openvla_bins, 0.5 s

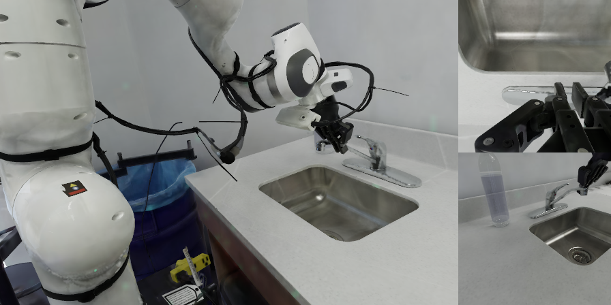R 296 -12 778, 51 74 43, -42 -22 88, 15. Camera 416, -15 -93 -33

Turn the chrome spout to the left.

117 116 169 134 165 141 44
